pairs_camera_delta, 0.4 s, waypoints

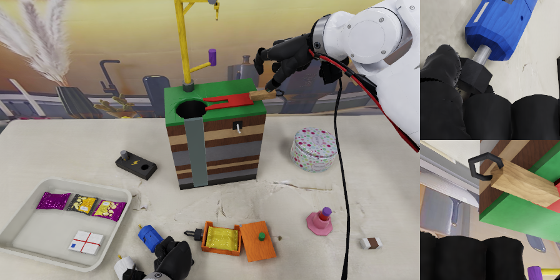R 140 -142 604, -39 67 63, 15 72 -68, 54, tips -46 -112 209, -30 -170 210, -30 -119 117, -5 -123 123, 0 -119 94. L -109 286 635, -42 29 86, 70 -50 51, 25, tips -4 122 219, 1 151 207, -11 112 130, -3 124 111, 16 121 105. Camera 673, -4 -69 -72

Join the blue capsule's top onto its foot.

R: position x=+0 y=+1 z=+1 rotation rx=-0.1 ry=+0.1 rz=+0.0 grip=+2 thumb thumb_x=+0 thumb_y=+0 thumb_z=+0 index index_x=+0 index_y=+0 index_z=+0 middle middle_x=+0 middle_y=+0 middle_z=+0 little little_x=+0 little_y=+0 little_z=+0 | L: position x=+1 y=+0 z=-1 rotation rx=-0.1 ry=+0.4 rz=-0.3 grip=+15 thumb thumb_x=-6 thumb_y=-6 thumb_z=+2 index index_x=-3 index_y=+7 index_z=+3
